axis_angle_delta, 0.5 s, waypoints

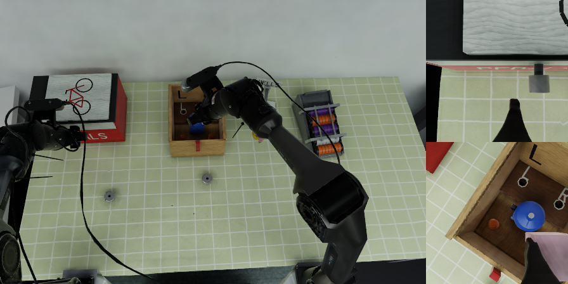R 420 -35 179, 35 28 -89, 55 -83 -5, 28. L 375 326 138, 42 1 -91, 2 -100 0, 52. Camera -1 -7 909, 41 -6 -91, -5 -100 4

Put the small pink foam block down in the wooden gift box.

right position: 6.7 2.0 -0.9; rotation: -0.01 -0.11 -0.99 17.9; gripper: 2.5
left position: 0.2 0.0 0.3; rotation: -0.29 -0.95 -0.05 0.8; gripper: 5.1
